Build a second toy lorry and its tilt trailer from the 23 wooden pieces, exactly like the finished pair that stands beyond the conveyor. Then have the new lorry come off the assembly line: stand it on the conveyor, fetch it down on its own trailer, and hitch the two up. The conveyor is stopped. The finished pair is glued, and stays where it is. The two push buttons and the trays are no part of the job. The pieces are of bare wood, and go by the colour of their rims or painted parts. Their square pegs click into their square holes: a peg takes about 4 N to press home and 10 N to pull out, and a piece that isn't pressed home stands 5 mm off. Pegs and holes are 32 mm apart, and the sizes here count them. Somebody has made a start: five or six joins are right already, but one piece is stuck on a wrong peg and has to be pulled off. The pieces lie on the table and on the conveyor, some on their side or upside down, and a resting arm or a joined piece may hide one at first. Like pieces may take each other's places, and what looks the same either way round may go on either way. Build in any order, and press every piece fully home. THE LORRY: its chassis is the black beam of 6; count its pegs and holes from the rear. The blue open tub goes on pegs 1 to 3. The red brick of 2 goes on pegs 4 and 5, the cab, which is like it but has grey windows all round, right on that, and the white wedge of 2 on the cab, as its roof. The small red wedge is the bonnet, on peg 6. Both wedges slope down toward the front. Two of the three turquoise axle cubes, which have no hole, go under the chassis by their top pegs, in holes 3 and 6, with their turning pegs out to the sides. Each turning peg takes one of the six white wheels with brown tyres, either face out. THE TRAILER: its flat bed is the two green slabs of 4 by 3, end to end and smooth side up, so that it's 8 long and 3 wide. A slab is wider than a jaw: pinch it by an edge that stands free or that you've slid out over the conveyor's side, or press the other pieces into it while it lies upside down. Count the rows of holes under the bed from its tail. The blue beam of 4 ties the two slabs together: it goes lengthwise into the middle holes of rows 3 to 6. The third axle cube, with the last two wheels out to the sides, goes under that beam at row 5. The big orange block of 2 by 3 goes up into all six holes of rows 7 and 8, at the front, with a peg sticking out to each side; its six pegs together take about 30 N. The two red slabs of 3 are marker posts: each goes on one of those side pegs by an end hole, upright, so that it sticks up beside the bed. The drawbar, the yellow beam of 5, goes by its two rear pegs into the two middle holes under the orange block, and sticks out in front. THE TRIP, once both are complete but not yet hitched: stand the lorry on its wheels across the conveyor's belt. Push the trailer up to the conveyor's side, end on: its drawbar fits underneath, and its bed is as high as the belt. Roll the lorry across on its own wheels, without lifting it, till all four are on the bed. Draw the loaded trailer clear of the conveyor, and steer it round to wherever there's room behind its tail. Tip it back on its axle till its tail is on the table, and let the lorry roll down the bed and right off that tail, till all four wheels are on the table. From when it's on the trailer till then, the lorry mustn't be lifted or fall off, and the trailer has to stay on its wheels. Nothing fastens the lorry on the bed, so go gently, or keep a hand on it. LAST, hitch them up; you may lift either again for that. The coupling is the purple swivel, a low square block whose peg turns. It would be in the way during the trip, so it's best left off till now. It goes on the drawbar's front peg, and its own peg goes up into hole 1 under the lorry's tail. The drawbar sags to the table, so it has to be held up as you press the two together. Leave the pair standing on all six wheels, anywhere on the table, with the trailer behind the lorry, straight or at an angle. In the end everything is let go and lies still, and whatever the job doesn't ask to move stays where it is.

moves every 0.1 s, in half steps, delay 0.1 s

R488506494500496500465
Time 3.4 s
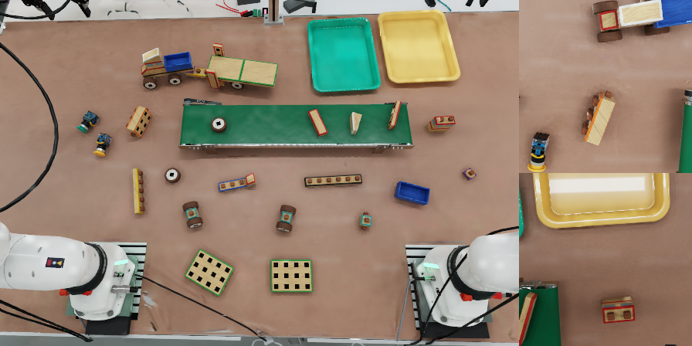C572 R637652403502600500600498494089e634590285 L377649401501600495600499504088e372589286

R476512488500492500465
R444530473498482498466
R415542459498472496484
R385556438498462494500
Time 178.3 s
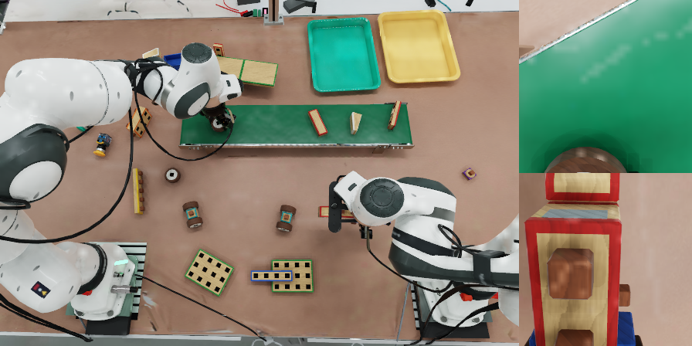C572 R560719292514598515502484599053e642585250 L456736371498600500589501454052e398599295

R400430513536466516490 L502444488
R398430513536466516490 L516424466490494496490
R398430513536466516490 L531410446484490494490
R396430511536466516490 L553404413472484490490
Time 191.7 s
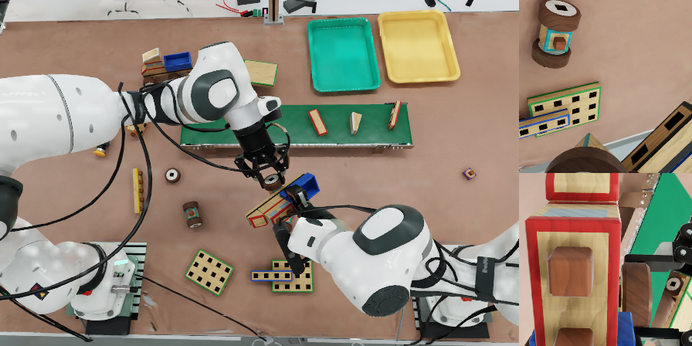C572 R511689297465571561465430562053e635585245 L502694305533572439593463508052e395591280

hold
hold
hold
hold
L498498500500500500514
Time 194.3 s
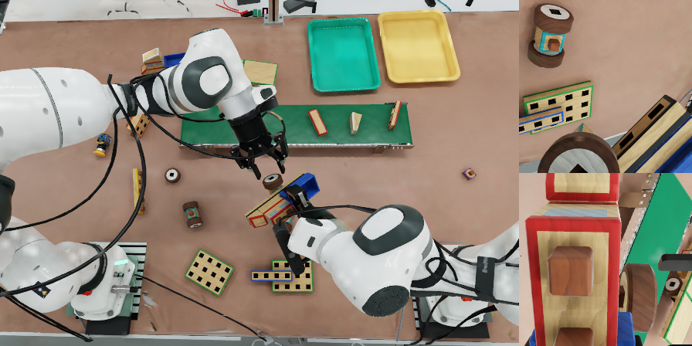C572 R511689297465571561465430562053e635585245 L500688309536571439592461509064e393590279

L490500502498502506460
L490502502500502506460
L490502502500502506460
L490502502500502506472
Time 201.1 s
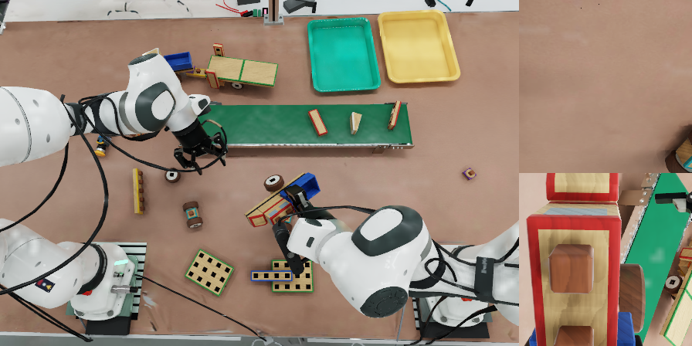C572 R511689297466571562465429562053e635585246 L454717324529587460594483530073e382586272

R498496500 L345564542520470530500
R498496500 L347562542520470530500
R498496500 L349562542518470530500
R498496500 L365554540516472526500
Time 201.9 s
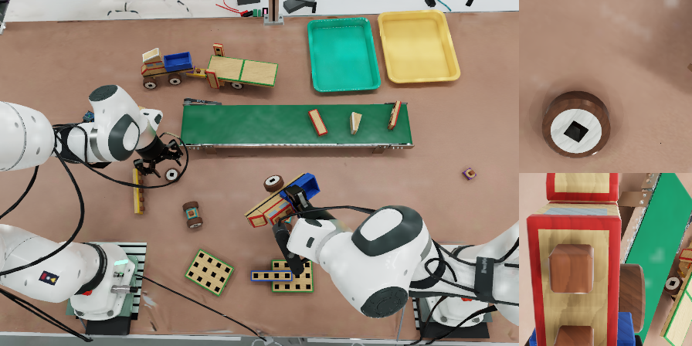C572 R511689297466571562465429561053e635585246 L414740331514597481586498551073e379586273

L480502524502492508500
L490496524502494506500
L492494524502496506500
L492494524502496506500
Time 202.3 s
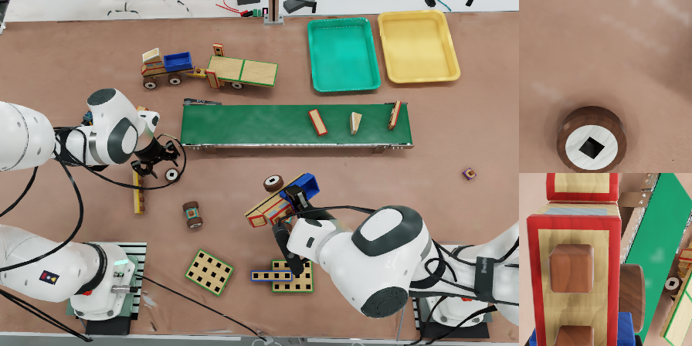C572 R511689297466571562465429562053e635585246 L413742332513597482585499552073e379586273

L492494522500496506500
L494494520
L498494518
L502496512
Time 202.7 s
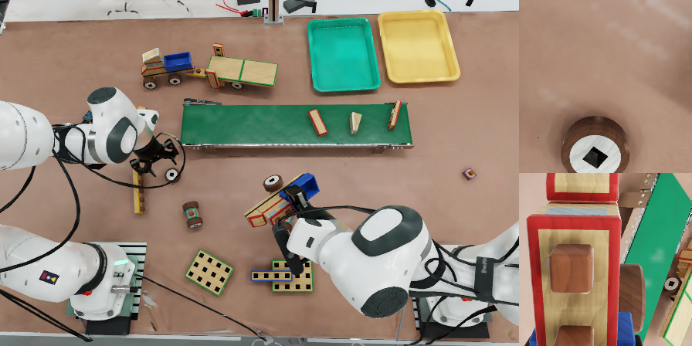C572 R511689297466571562465429562053e635585246 L411741333511598483585500553073e379586274

L504498504
L504500498
L504500496
hold
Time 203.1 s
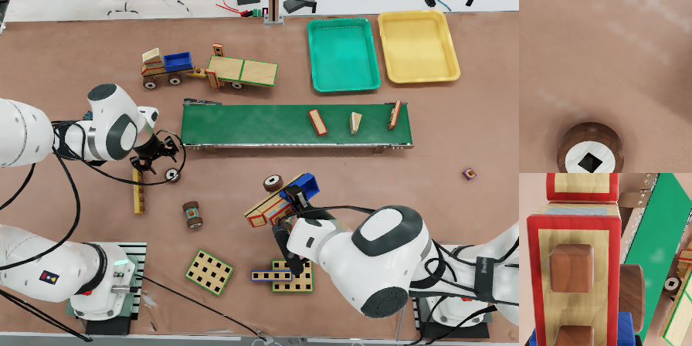C572 R511689297466571562465429562053e635585246 L412741335511598482584500554073e379586274

hold
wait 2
L502506498502506500500
L502512496502510500500
L506528494502518498500
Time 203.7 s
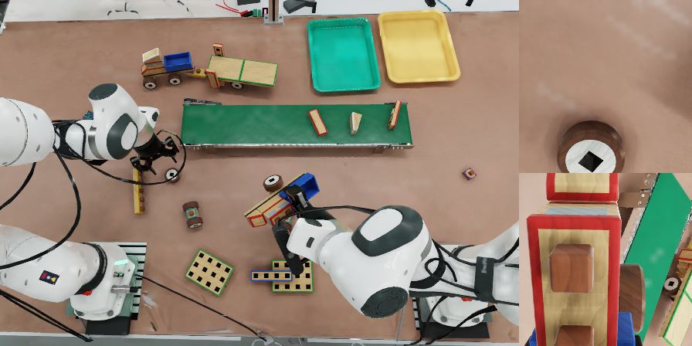C572 R511689297465571562465429562053e635585246 L412741334510598482585501553073e379586275

L508542492502526498500
L510556492502528498500
L512562494502526498500
L512560496502518498500
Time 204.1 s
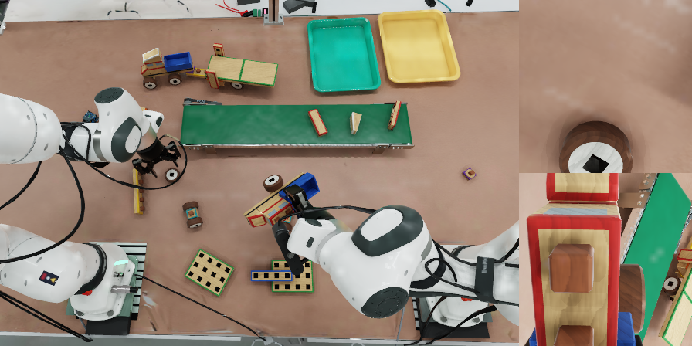C572 R511689297465571562465429562053e635585245 L412746332508598480589502545073e381588279

L512554498504512498500
L510542500504508496500
L510534500504506496500
L510522502504504496500
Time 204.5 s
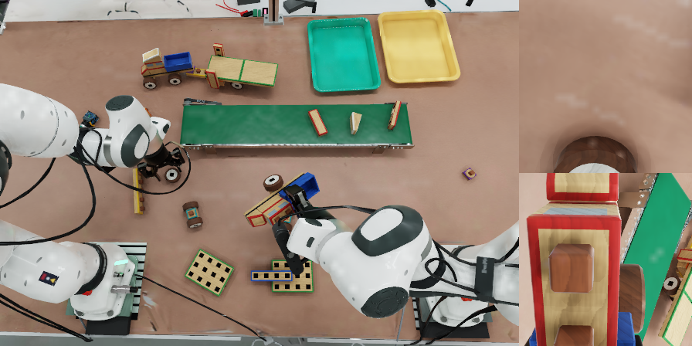C572 R511689297465571562465429562053e635585245 L412753331506598479591503541073e384591286

L510514504504504494500
L512508504504502494500
L510504504506502494500
L510502502506502494500
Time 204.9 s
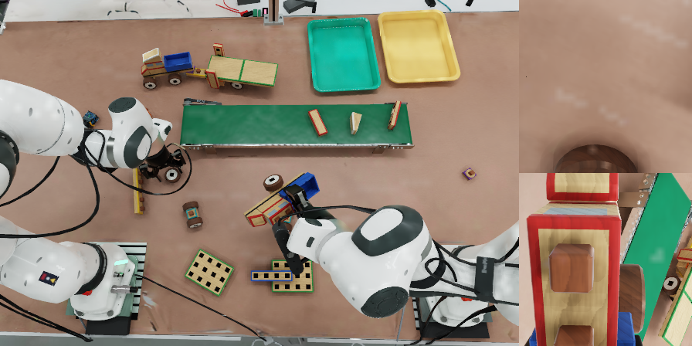C572 R511689297465571562465429562053e635585245 L412755331506598479591503540073e385592288

L510502502504502494500
L510502500504502494500
L506502498
L502502498
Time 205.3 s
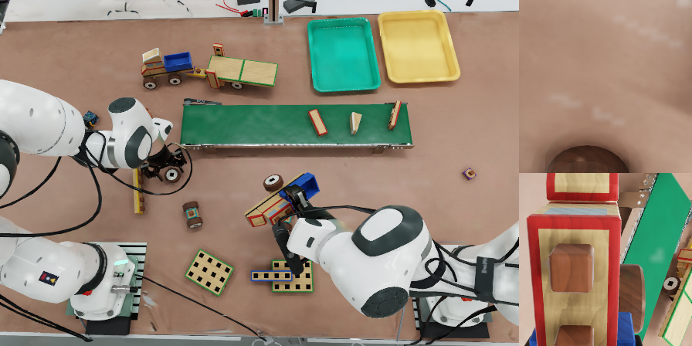C572 R511689297465571562465429561053e635585245 L413755332507598480592501540073e385592288

L498502496
L496500494
L496500494
L496498496
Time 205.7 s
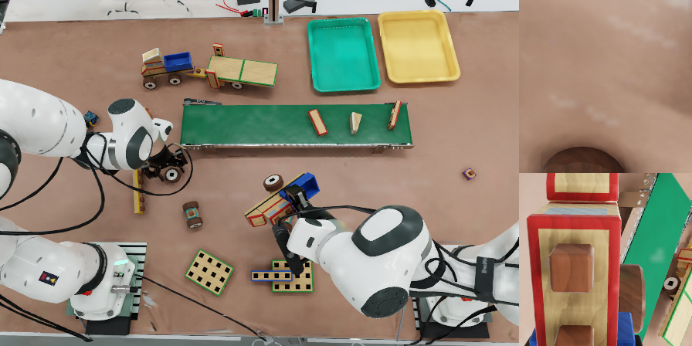C572 R511689297465571562465429561053e635585245 L414756332508598481592500539073e385592288

hold
hold
hold
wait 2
R498500502496504502490 L500496500500500500460
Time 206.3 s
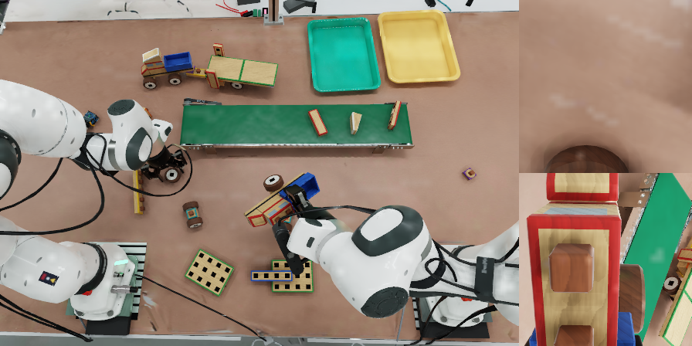C572 R511689297466571562465429562053e635585245 L414756331508598480592500539073e385592288

R496498506494510506490 L500496500500500500460
R488498516484526514490 L500496500500500500460
R480496522478538520490 L500496500500500500460
R470496530468554526490 L500496500500500500460
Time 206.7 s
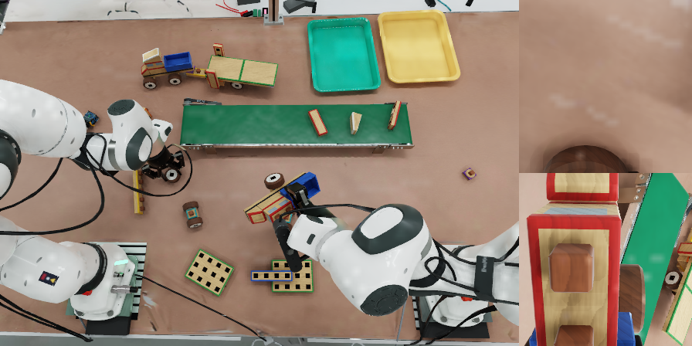C572 R511688298466571562472430565053e635585245 L414756331508598481592500539052e385592288

R460498535462564529490 L500496500500500500460
R449506537456570531490 L500486500500500500460
R443516537452572531490 L500478500
R439524539450572531490 L502456500500500498490
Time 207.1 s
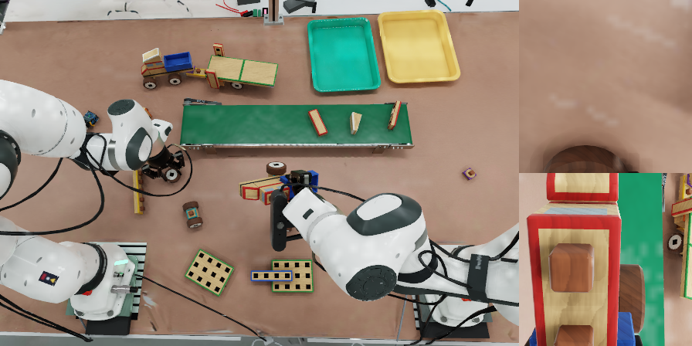C572 R509684304472574561507439579053e633585247 L414755332508598481592500539052e385592288

R437528541450572529490 L504436498500502496490
R437528541450572529490 L520408496500504484490
R437528539450572531490 L532386496500506472490
R437526537450572531490 L556370497501512452490
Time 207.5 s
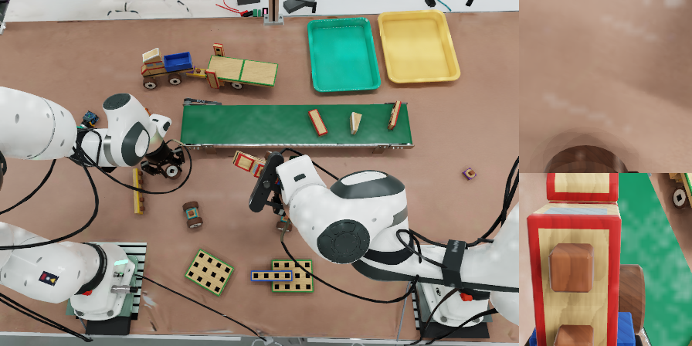C572 R504683310478582553546461580053e626585252 L417748333513597481592496538052e383589281

R439524537450574531490 L572360499503516436490
R439524537450572531490 L584356501505518426490
R439524537450572531490 L590356505505520420490
R439524537450572531490 L596358509505520418490
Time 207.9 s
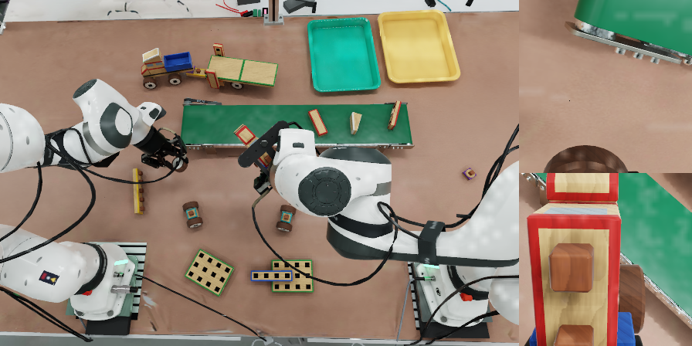C572 R499683316478588542578489562053e620585258 L429728333542589480588465531052e377585267

R437524537452572531490 L600358515505520416490
R435524537452572533490 L604358523505520416490
R433524537452572535490 L604360527503520418490
R438526535454564531490 L594374529503518426490
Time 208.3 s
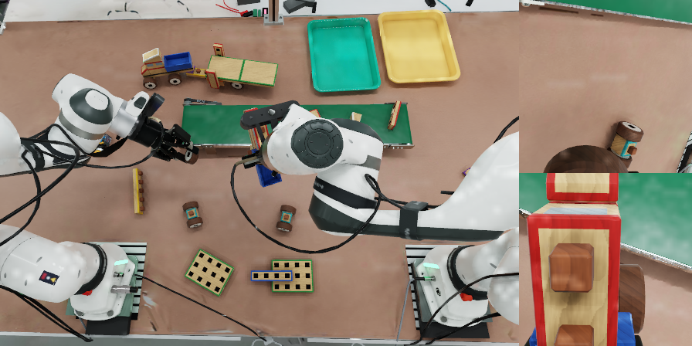C572 R494682322476592531594515529053e617586262 L445706332574563476567428521052e373584262

R440526533458558529490 L582392531501518432490
R448526525466544522490 L560430531501514450490
R454528515472534516490 L544460533498510464490
R462528505480520510490 L524488532496506480490
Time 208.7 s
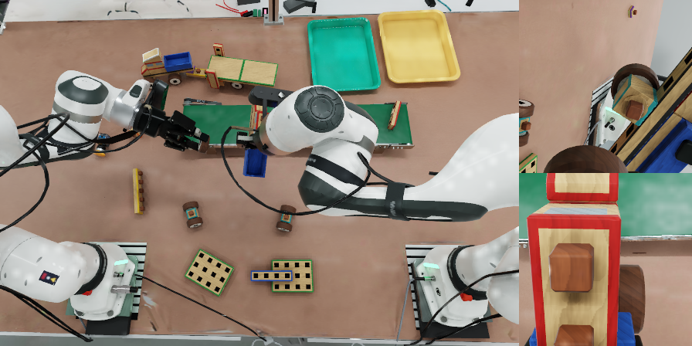C572 R490681327470592524595532498053e614587266 L457688332589536471541410513052e373584265

R466528500486510506490 L512502528494504490490
R470528498488506504490 L504506526494502494490
R472528498488504502490 L502508524496502496490
R472528498488502502490 L500508522
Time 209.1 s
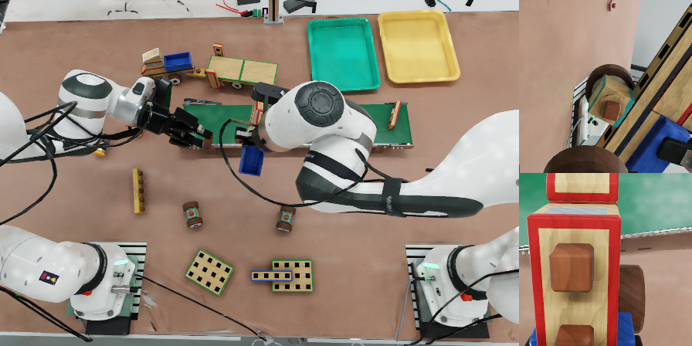C572 R488681328468592523594534492053e613587267 L460686333590531469536407512052e374585269

R472528498490502500490 L500508522
R474528500492500500490 L500510520
R480524500494500500490 L500510514
R486516498 L500510506
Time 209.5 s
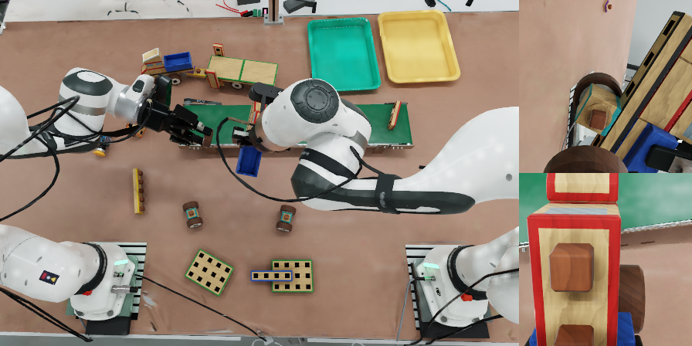C572 R486684328468593520593535489053e611588268 L460686336591529469534407513052e375585271

R494506498 L500504500
R500496498
R504492496 L498496494
R508492498 L498496494
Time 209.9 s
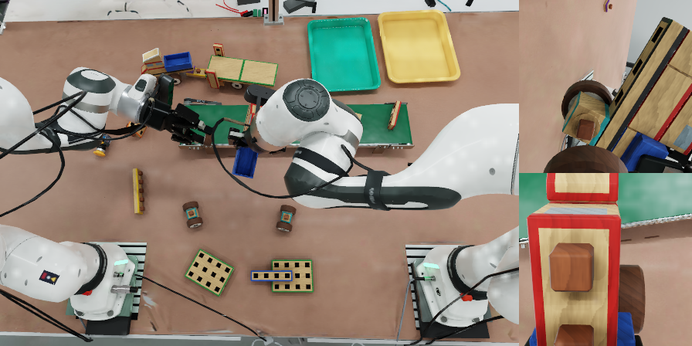C572 R484686328468593519593535488053e609589270 L460688337590528468534407514051e376586274

R510494498 L498496494
R510494498 L498496494
R510496498 L498496494
R510496498 L498496494
R510496496 L498496494
R510498496 L498496494
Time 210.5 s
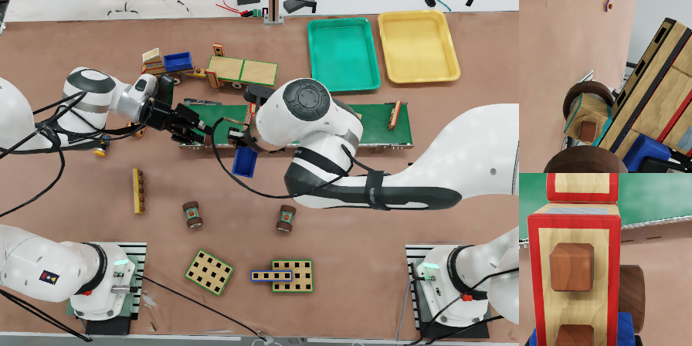C572 R484685328468593519593535489053e609589270 L460688337590528468534407514051e376586274

R510500496 L498496494
R508502496 L498498494
R506502498 L498500494
R504502498 L498504492
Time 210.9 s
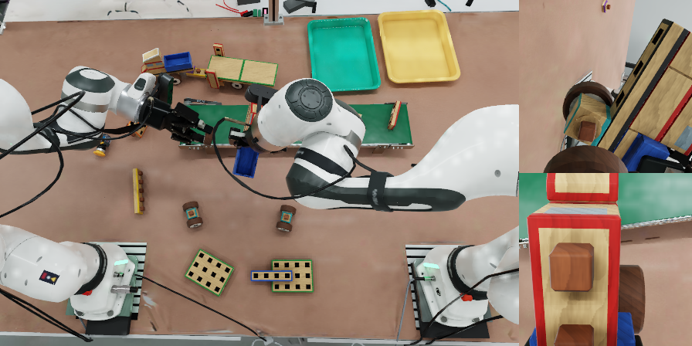C572 R485685328468593519593535489053e610589270 L460687337591528469534407513051e375586274

L498504492
L498504494
L498504498
hold
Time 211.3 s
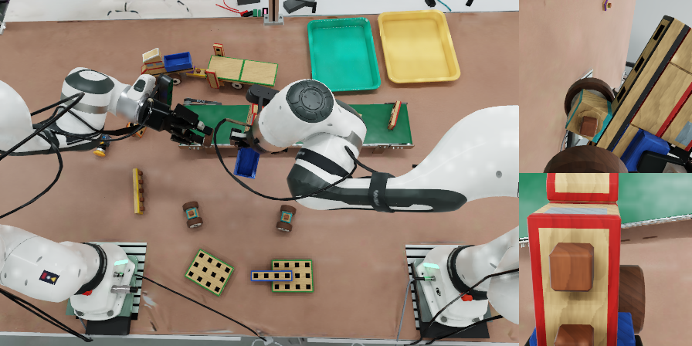C572 R485685328468593519593535489053e610589269 L460687336590529468534407513051e375586273

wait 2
L504502502496498502490
L508504502494496502490
L518508500488494504490
L528510500482492504490
